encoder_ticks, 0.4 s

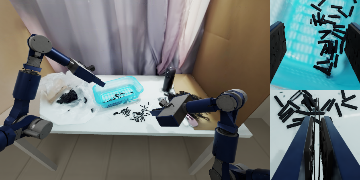R joints -68 96 83 -130 28 113 -21, 483 -90 72, 46 54 -70, 76 -65 0, 5. L joints -144 -89 108 -89 -42 105 11, 641 197 139, 32 -52 -79, -78 -62 10, 49. Torso joints 342. Base. Head 0 40. Camera 115 1 522, 77 0 -64, 0 -100 0
1270,3137,2997,571,2367,3333,1804,5,410,1033,3277,1036,1571,3239,2170,49,342,0,0,2048,2048,2503

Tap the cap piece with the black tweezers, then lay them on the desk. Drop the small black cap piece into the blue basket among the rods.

1231,3116,3015,541,2389,3326,1794,0,409,1035,3280,1026,1574,3249,2160,50,342,0,0,2048,2048,2502
